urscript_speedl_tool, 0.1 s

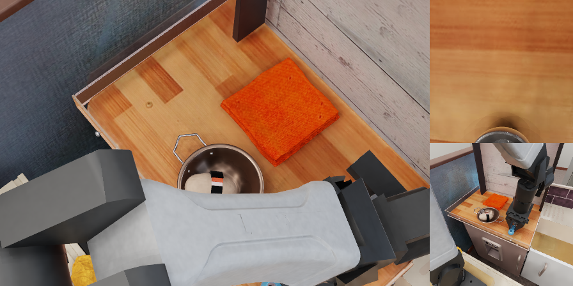R 74 740 136, 1 98 21, 65 15 -74, 17. Camera 758, 0 93 38, 100 0 0

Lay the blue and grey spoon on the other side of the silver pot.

speedl(in_tool([0.000, 0.000, 0.000, 0.00, 0.00, 0.00]), a=5)
rq_move(250)
